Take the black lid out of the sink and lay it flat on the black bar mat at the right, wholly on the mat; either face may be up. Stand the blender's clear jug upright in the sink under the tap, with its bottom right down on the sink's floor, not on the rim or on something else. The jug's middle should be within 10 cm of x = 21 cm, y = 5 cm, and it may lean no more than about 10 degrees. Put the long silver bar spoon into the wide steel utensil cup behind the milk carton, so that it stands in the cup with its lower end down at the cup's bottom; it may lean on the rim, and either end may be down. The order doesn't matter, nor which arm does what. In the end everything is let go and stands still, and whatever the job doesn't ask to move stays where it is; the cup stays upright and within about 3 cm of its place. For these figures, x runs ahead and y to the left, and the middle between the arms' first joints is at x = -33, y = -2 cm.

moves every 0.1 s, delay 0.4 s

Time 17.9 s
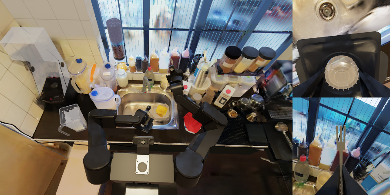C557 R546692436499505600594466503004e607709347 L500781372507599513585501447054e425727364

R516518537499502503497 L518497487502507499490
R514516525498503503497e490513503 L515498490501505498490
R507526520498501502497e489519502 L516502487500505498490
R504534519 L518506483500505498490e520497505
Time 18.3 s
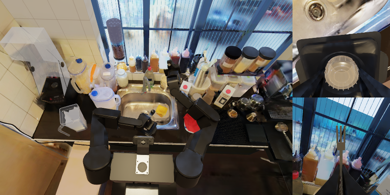C557 R547691450501496600594467498004e600711352 L505782365508599513580501441054e430726366

R507541520498501501497 L520507481500506498490e523497506
R509545514 L516506484500507500490
R504547507498500500497 L513506493502503498490
R499545504 L510508494
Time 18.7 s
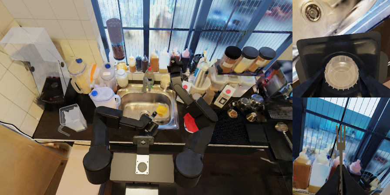C557 R553695458501493600595468496004e599714352 L509783363511599513579500438054e434724367

R498548503497500497497 L510511492
R496548502499500495497 L510514491499502499490
R494538501498499497497 L509510494
R490542500497499496497 L508509496
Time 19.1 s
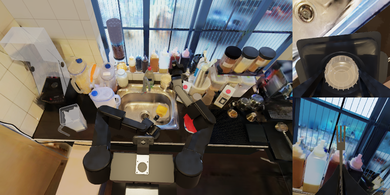C557 R557708461502493600594468495004e598720351 L511785359510599514575501434054e438724368

R487539499499499493497 L508509497
R484548499499499491497 L508511496
R484554498498498491497e485524498 L508509496
R488540499497499494497 L507506497
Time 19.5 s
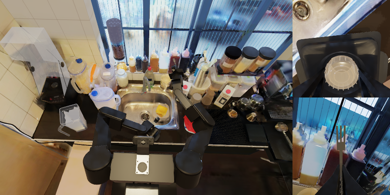C557 R558719462502491600592461495004e597725350 L511789357510599513575501434054e439727367

R490534499498500496497 L508504498
R489528500500499495497 L508505497
R488532499499499495497 L507505497
R488531498498499496497 L507504497
